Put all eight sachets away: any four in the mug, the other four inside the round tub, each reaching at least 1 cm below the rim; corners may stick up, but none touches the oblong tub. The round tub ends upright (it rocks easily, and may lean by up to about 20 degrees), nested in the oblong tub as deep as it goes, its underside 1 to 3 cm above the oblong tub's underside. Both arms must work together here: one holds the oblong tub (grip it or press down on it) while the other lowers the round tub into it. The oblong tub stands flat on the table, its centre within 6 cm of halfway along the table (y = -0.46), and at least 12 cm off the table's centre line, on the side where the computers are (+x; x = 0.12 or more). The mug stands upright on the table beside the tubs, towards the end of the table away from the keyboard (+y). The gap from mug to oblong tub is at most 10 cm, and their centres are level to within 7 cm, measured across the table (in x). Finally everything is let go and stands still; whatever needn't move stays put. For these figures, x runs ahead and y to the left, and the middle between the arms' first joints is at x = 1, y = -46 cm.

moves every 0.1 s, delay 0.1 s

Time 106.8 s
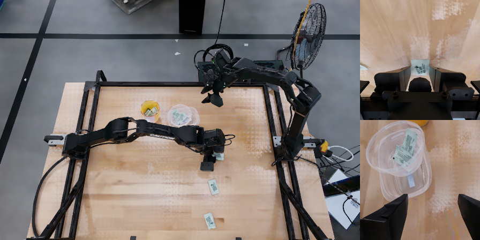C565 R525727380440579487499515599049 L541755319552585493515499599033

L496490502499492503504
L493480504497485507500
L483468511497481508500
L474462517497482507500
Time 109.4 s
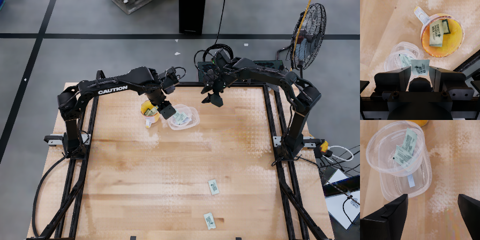C565 R525727380440579487499515599049 L476720368515598512439500579033

L464495506498492503500
L486498502499497501500
L498499500
hold
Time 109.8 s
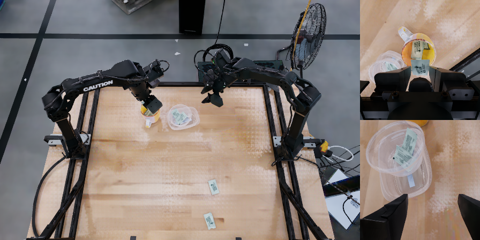C565 R525727380440579487499515599049 L467718370511599511433499574033

hold
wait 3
L500506500
L500513501
L500515500
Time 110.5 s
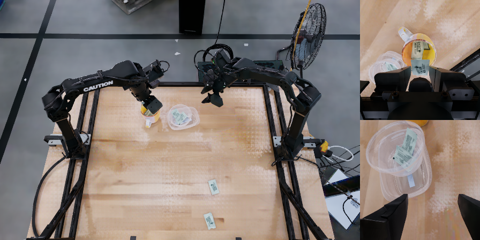C565 R525727380440579487499515599049 L467721370511599511433499575033

L500514500
L500515500
L501512501
L501512500
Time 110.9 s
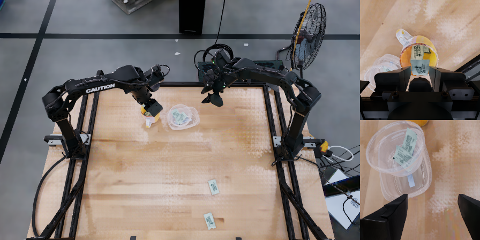C565 R525727380440579487499515599049 L467726370511599511433499574033

L500513500
L500515500
L500515500
L501515500
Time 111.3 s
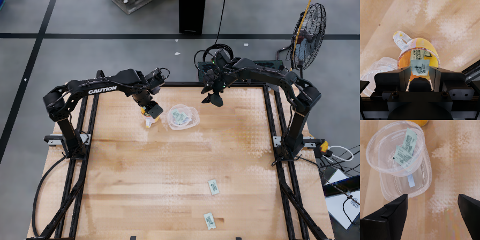C565 R525727380440579487499515599049 L466732370511599511433499574033

L501512500
L500509501
L500505501
L500503500500500500514
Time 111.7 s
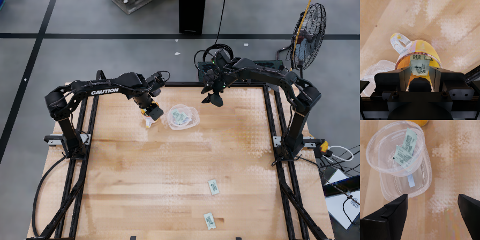C565 R525727380440579487499515599049 L467735370511599511433499574033

L500501500500500500507
hold
hold
hold
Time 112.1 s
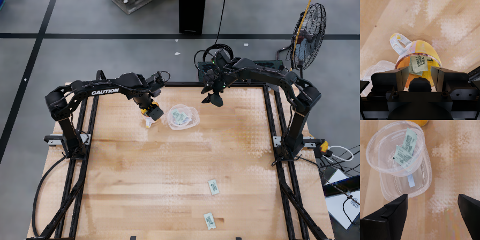C565 R525727380440579487499515599049 L467736370511599511433499575040

hold
hold
L500488500
L499475499
L500467500
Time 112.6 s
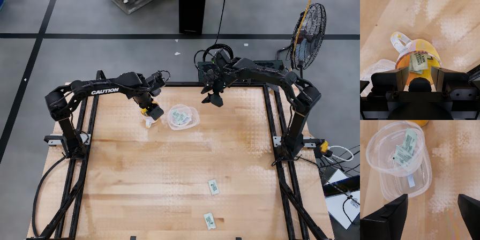C565 R525727380440579487499515599049 L467731370511599511433499575040

L498469499
L483468490501500500510
L467468481500500500510
L460468477500500500506
